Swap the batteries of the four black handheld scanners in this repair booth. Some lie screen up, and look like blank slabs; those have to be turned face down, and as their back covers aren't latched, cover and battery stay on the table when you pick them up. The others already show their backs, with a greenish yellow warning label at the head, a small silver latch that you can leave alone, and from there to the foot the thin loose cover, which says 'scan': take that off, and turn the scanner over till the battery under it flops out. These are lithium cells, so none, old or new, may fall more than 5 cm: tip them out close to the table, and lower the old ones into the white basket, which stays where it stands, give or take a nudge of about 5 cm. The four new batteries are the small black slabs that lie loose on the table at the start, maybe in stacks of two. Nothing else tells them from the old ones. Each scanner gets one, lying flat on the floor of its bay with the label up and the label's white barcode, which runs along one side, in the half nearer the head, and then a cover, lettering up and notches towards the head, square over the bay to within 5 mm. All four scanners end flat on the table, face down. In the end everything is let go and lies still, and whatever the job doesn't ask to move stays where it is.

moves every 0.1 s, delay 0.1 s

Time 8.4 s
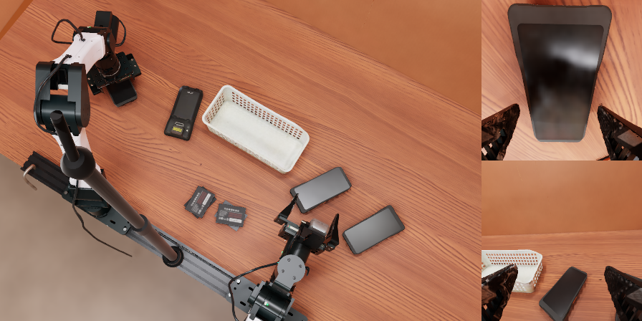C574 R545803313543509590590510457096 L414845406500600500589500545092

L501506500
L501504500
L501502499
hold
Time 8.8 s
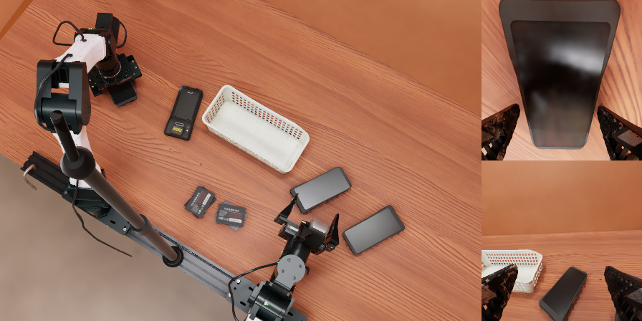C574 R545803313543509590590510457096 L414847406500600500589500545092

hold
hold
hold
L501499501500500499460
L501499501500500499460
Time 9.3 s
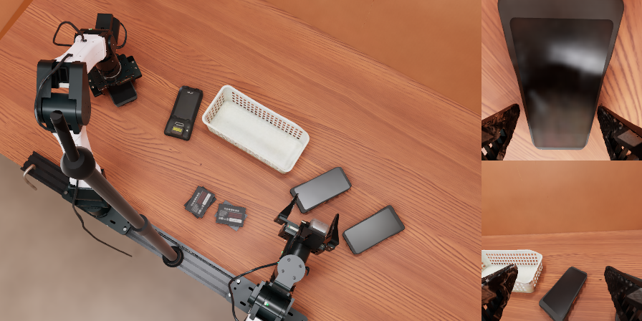C574 R545803313543509590590510457096 L414847406500600499589501545081

L501499501500500500479
L501499501500500500480
L500499501500500500480
hold
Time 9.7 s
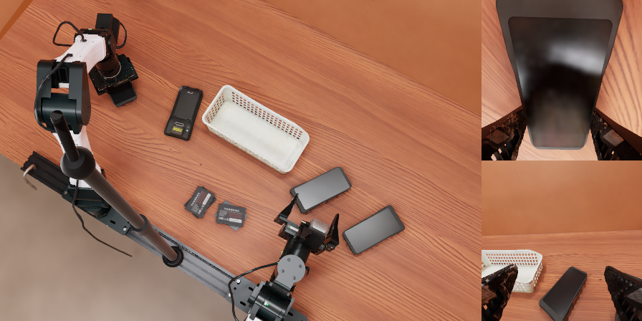C574 R545803313543509590590510457096 L414847406500600499589500545070

R496498504502497505500 L501495503502500500490
R492497507505494509500 L501491506
R487495511507490515500 L501484511505500499490
R484493514509488519500 L501476517508500499490
R482494515509486522500 L501470519509500499490
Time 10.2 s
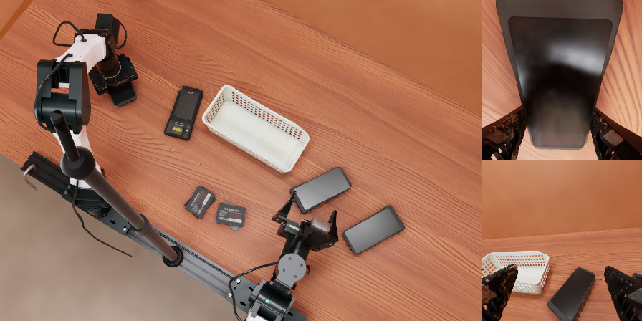C574 R543802315537508593591518462096 L414847406500600499589500545070

R481495515508486524500 L501465519510500500490
R480496515507485524500 L501457516511500499490
R479496515506485525500 L502450513511499499490
R479497515505484525500 L505443511512498497490
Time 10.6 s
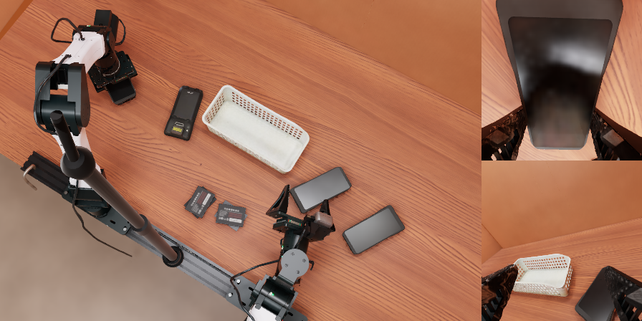C574 R538801320522506597589540477096 L414842406500600500589500545070

R479497515505484525500 L508439509513498496490
R479498515503483525500 L511438506513498494490
R479501514501483525500 L512437505513497493490
R479501514500483525500 L514438504514497492490
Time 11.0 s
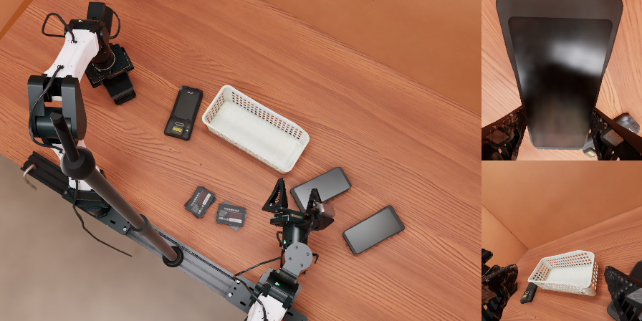C574 R533800324506504600579560493096 L415829405503600504588496548070

R478498514500483525500 L515439502514497492490
R479496514499483525500 L516440500514497491490
R479493515499482524500 L518440499514497490490
R479484519501481522500 L522449491513496488490
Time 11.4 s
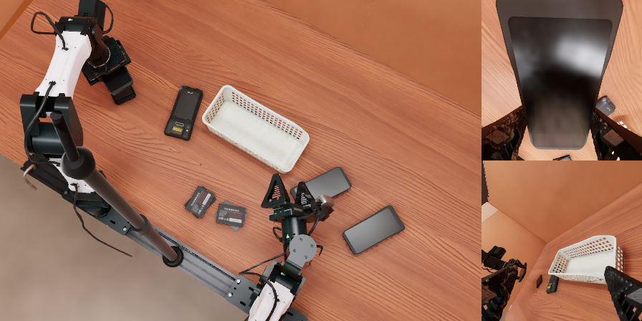C574 R528803328490505599563578502096 L418816402509599511585487551070

R480478522502480520500 L526457484512496486490
R479482520499480520500 L532469479513496482490
R478488517497480520500 L536482475512496479490
R477492514495480520500 L539489474512497476490
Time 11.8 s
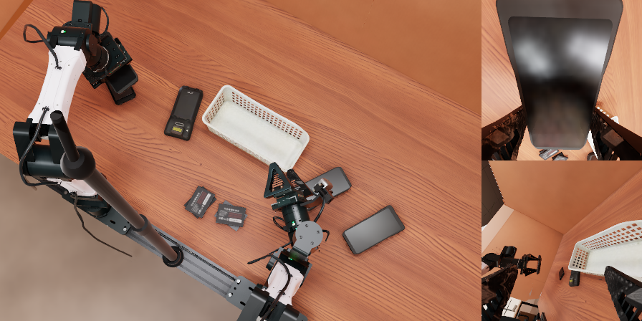C574 R524800335472502596543589511096 L424806398520595524579470553070

R478494514494479520500 L541490473511497474490
R478494514493479519500 L542489473511499473490
R478495514492479519500 L542488472510501472490
R478496513491479518500 L542489471508504472490
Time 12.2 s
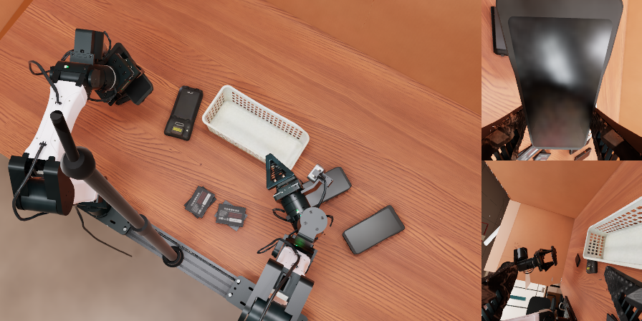C574 R518800339455501589522597510096 L434806391540584537567446550070

R478498513490479517500 L543489470507506472490
R478500512489479516500 L543489469505508472490
R478501511489479515500 L542489467504510472490
R479501511489479514500 L541488467503513472490
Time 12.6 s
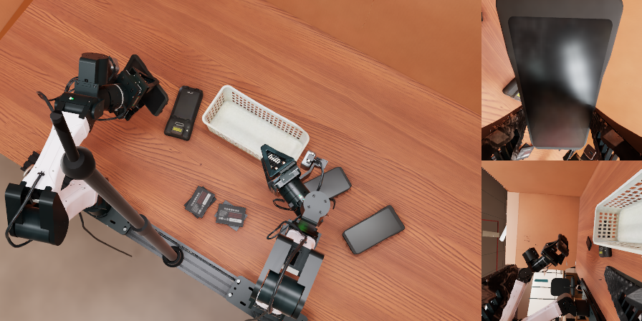C574 R513801344438500579503600502096 L446806383561567542552426543070

R479503511488479514500 L541488466502515473490
R480504510487480513500 L540488465501517474490
R482505509487481511500 L539489464500519475490
R483502507491485508500 L537491464498521477490
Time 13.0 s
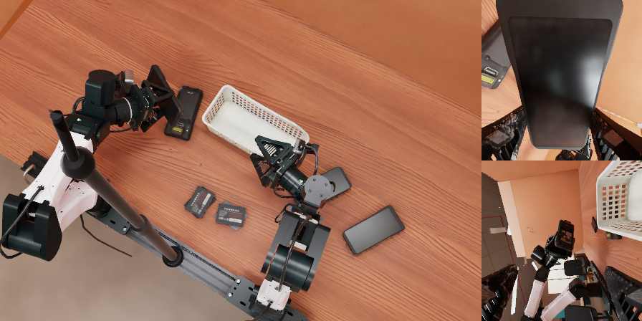C574 R508804348425499566489599489096 L458805376580547537536413533070

R484499506495488504500 L535495463496522479490
R486498505497491502500 L534496463495524482490
R488498506499493501500 L532497462494525483490
R489499507500494500500 L530495463495526485490
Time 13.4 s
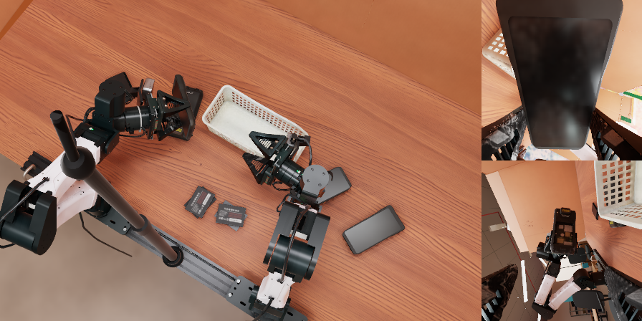C574 R504804349418499557486597481096 L469805369594528520522406527070

R489500507500495500500 L528495463495527486490
R489502504499496500500 L528493465496528487490
R489506501498496501500 L529490467497528488490
R492505501499497501500 L526492468497527491490
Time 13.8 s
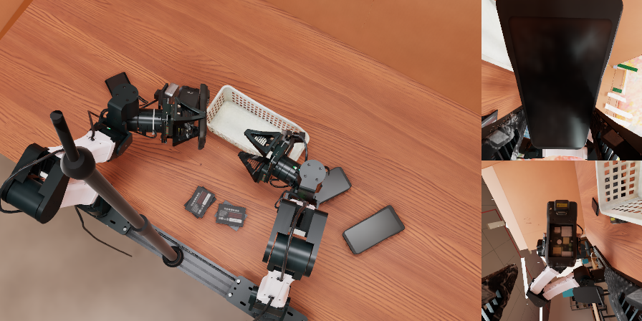C574 R501804350416500554486597479096 L479804361599513496513404523070

R495503501 L523492471498526492490
R496501501 L520489477500522492490
R496501501 L518488481501520493490
R496501501 L514489483501517495490
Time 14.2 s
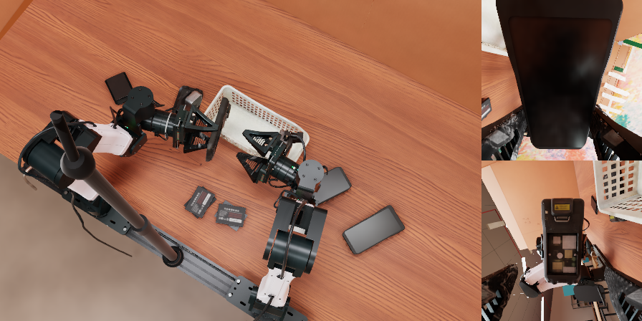C574 R500805350415500553485596477096 L486805354596505473511404524070

R496501501 L512489485502515495490
R497501501 L510487487503513495490
R498499501 L510488489503512496490
R500499502 L509487490504511495490
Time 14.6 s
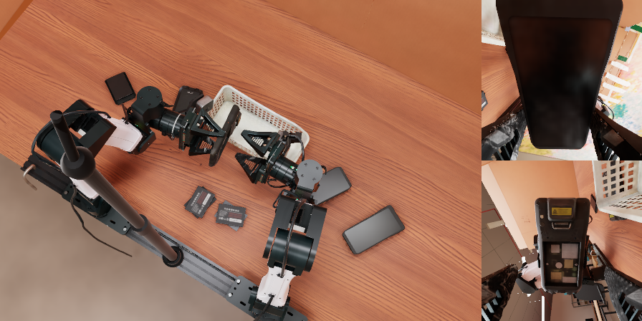C574 R499806350415500552485596477096 L490805350592502462513404525070

R500498502 L509487490505511495490
L506491490503509496490
L504493489503508497490
L502495489501507498490
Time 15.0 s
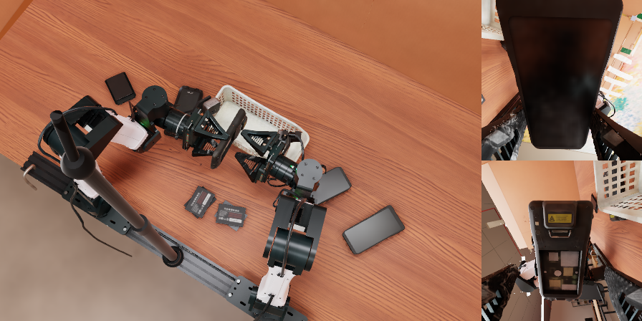C574 R499806350414499552486596477096 L492804348589501455513404524070

L501495491502506498490
L501494494502505498490
L501493495503504498490
L502493495503503497490
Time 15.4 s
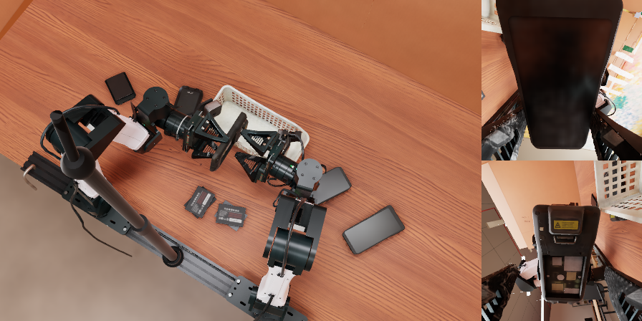C574 R499805350414499552486596477096 L492805347588501452515404526070

L502491496505503496490
L502492496505503497490
L502494497503502498490
L501490499505502496490
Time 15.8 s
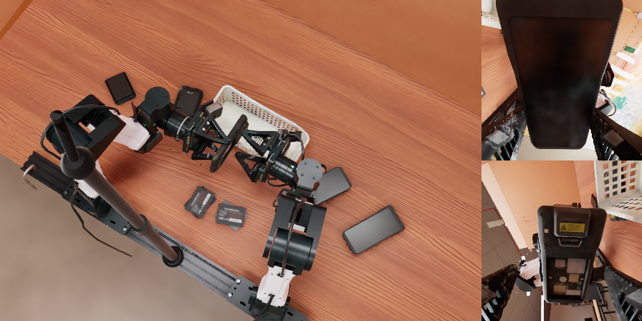C574 R499805350414499552486596478096 L492806346587501451516405527070

L501490500505501496490
L500493500503500497490
L500497500
hold
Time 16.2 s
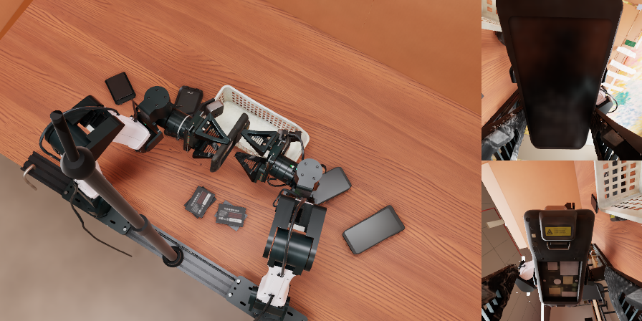C574 R499805350414499552486596478096 L492803346587500450512403522070

hold
hold
R501497501502499498500
R501495501504497497500
R501494500506498497500
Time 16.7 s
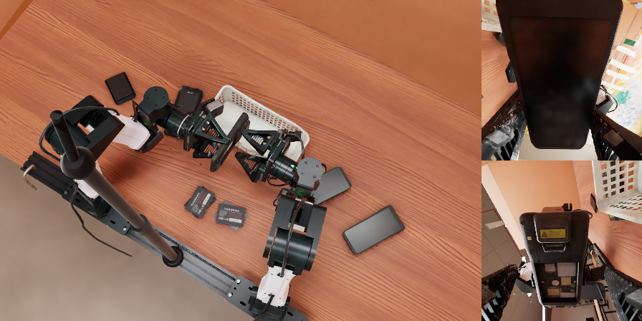C574 R499806351414500551486596476096 L492803346587500450512403521070

R501493499506499497500
R501495499504499498500 L500502500
R501496499503500499500 L500502500
R501495499504500499500 L500502500
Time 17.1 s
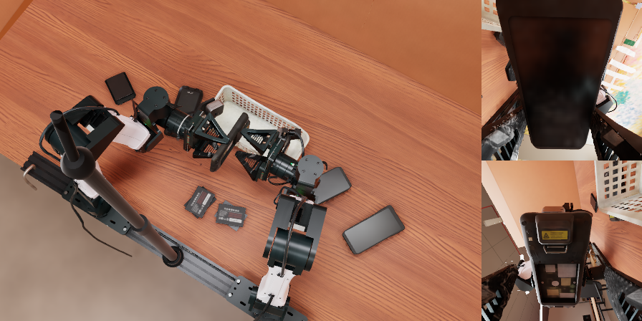C574 R499805351413500550487597478096 L492803346587499450512403522070

R501496499 L500502500
R501499499 L500502500
hold
R498496504501500500500 L500502500
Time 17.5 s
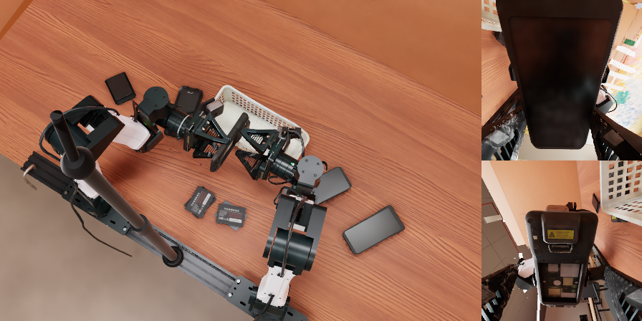C574 R499804351413499550488597481096 L492803345587499450512403522070

R496493508502500499500 L500502500
R495493509 L500502500
R492494508503500499500
R491494507504501499500
R492495507503502499500
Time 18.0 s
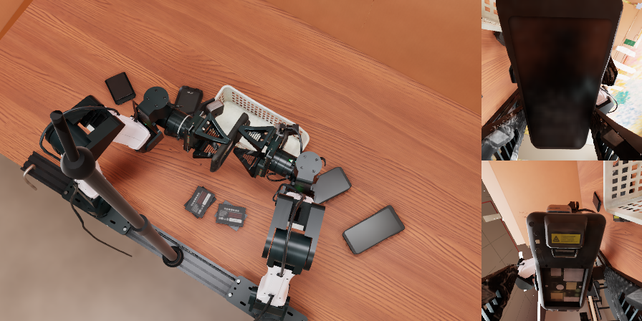C574 R498804352412499548489597480096 L492803345587500450512403522070

R494498506
R495501505501502500500
R495503503500502500500
R495504502
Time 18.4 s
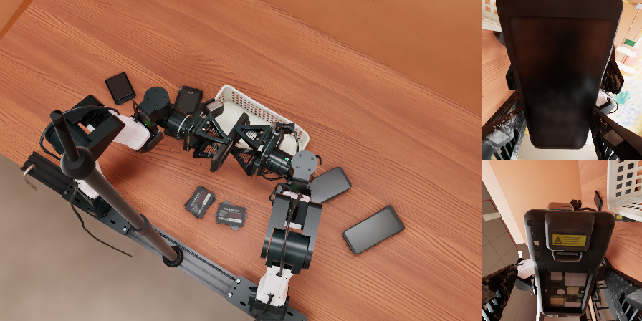C574 R495803353412499548489598481096 L492803346587500450512403522070

R497504502
R498504502
R499504502
R499504502
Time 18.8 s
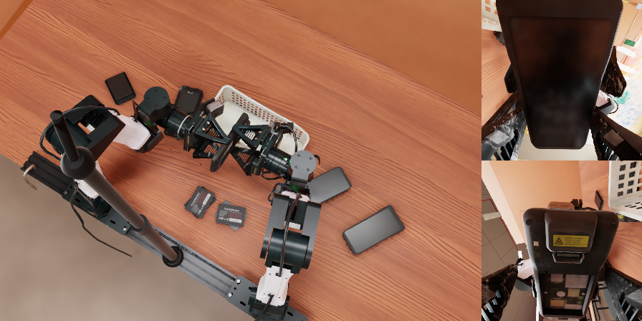C574 R495803353412499548489598482096 L492803345587500450512403522070

R499504501
R499504501
R499504500
R499504499
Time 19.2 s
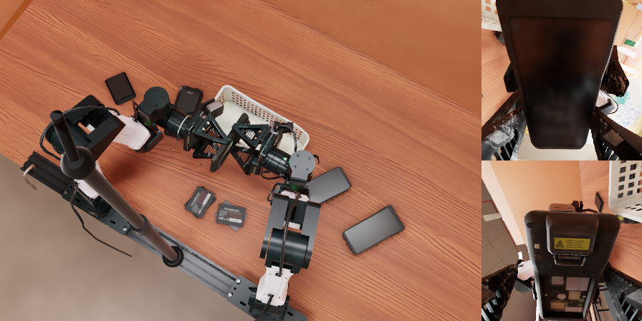C574 R495803354413499549489598482096 L492803345587500450512403522070

R500504499
R500503499
R500503499
R500503499
R500502500
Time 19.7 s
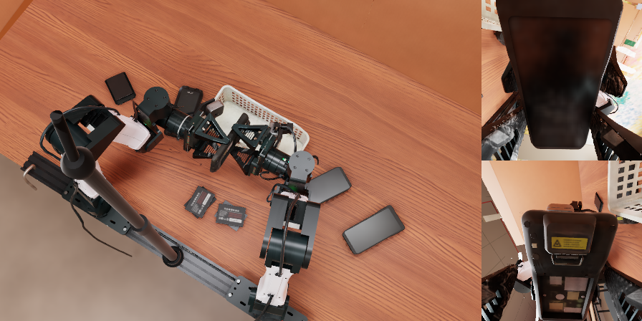C574 R494804353413499549489598482096 L492803345587500450512403522070

hold
hold
hold
R500500500499500500460
R500500500499500500460
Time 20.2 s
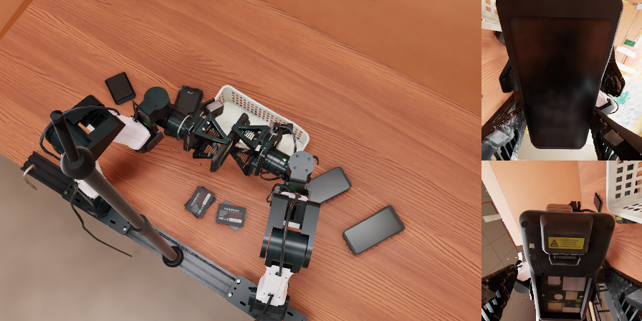C574 R494804353413499549489598481085 L492803345587500450512403522070

R500500500499500500475
R500499500500500500480
R500498500500500500480
R500499500500500500480
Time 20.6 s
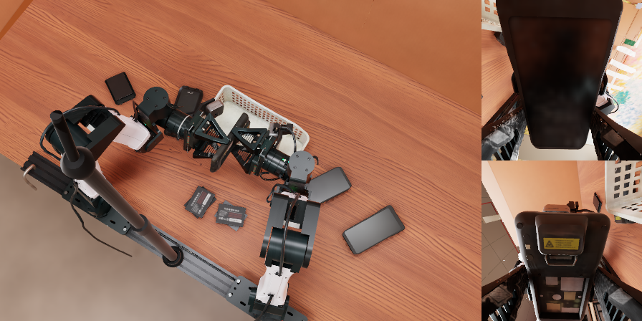C574 R495805354413500550488597480070 L492803345587500450512403522070

hold
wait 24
L500500500500500500522
L500500500500500500522
L500499500500500500516
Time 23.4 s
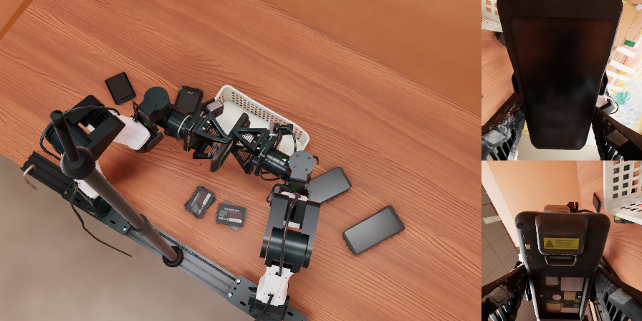C574 R495805354413500550488597480070 L492803346587500450512403522083

L500499500
hold
hold
L493495503502500499500
L486491506504500498500
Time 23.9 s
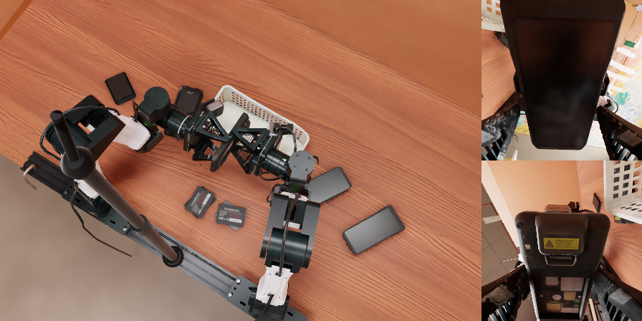C574 R495805354413500550488597480070 L492804346587500450513404523091

R505496497501500500490 L481490507505501497500
R510493494503500499490 L479491507505502496500
R515495489501505499490 L479499507502497499485
R518500485498511499490 L480505507500492501485
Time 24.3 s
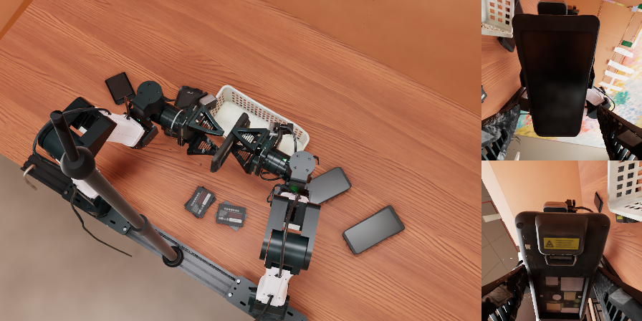C574 R495803353413499550489598482070 L488802349588500452511403521087

R520507483493517499490 L479507510500485502493
R523510484491521499490 L479508515502480502500
R527509486491524496490 L480509523503477503500
R529508488491525495490 L481510529503475504500
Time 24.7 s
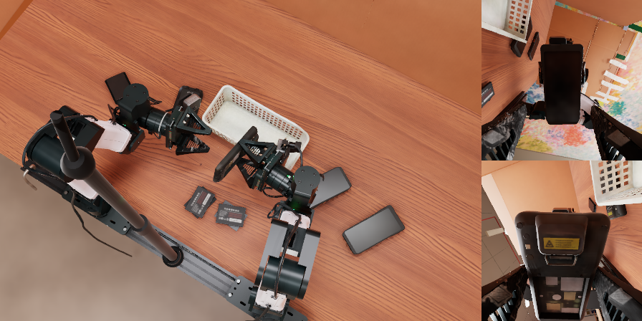C574 R499804345421505561485595473070 L481805352594502465512404526077

R529505488491525492490 L482510534504475506500
R530505488490524491490 L482510536505475507500
R532498490492523489490 L481509535507475508500
R534490494494522487490 L478510534507475509500
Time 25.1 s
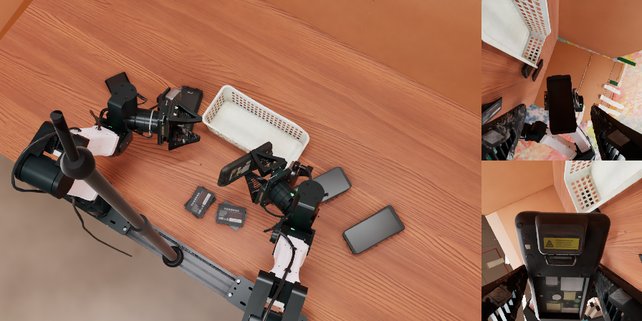C574 R506805338437519575481590461070 L475809362599511490513406530077

R534491492492521487490 L475512530506476511500
R534490493491519486490 L472513527505477513500
R535489492490518485490 L470512522506479515500
R534490491488516484490 L468511519507480516500
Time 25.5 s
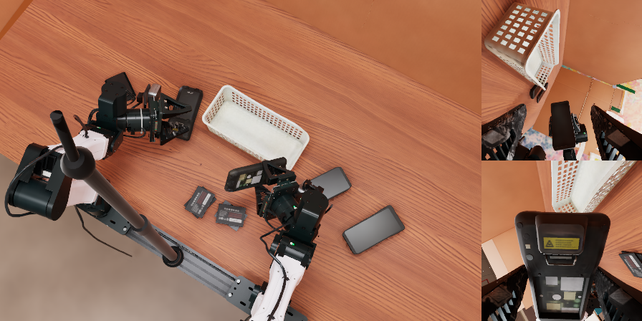C574 R513806331455538581480584449070 L467814369596524514518408535077

R534491490487514484490 L468504524509481517500
R535492489486513483490 L469498531510482517500
R535495489485511484490 L470499537509484520500
R534498488483509485490 L470502539507486521500
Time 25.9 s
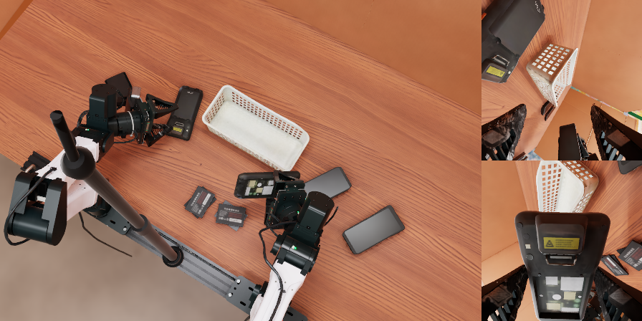C574 R520806324471559575482574435070 L457819373586542530529413541077

R534499488481507485490 L468507538504488523500
R534500486479506485490 L466510537502489524500
R534499485479504485490 L466509537502492525500
R534499485479503486490 L466509536501494525500
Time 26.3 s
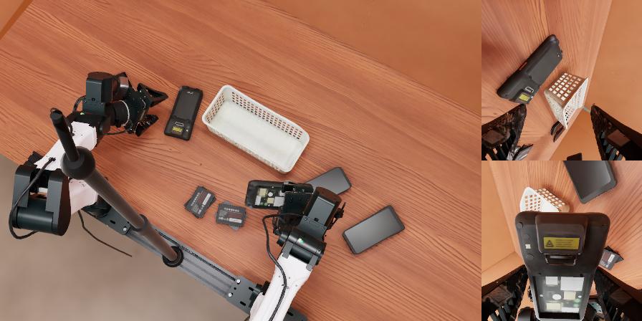C574 R527807317483578560485558420070 L448823382569562537543423547077

R533500485478501487490 L465510535500496526500
R533501483477500487490 L465510535499498526500
R532510484478499488490 L465510534498500526500
R531518484479498489490 L464510534497502525500
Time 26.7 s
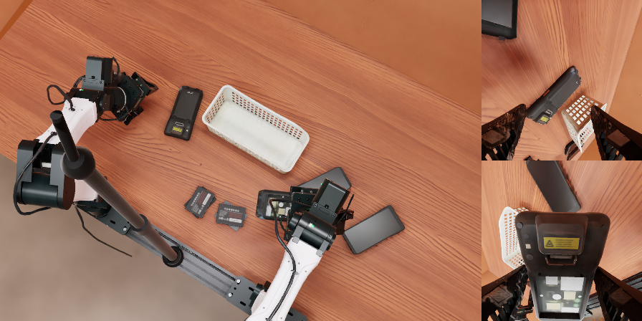C574 R534807311491592539490538408070 L438828390550580533559440554077

R524529483480498492490 L467509530496503523500
R518536483482498495490 L469508528497504521500
R512538482484499497490 L473506524498504518500
R510545482485499499490 L472507524496505518500
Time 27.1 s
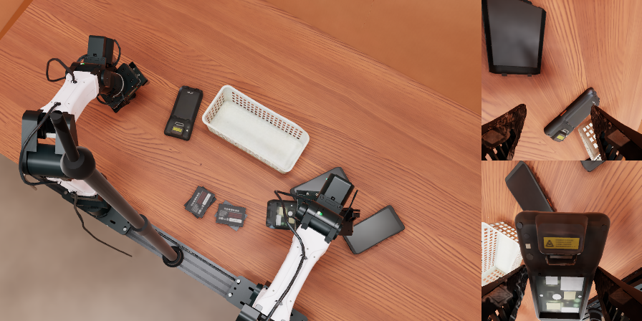C574 R539814307497597523495523403070 L430833397533591524573459555077

R511547484486499498490 L470509525493506520500
R511547485486499499490 L470509526493507519500
R509547484486499499490 L471508525494507518500
R508542485488499499490 L474506521496506515500
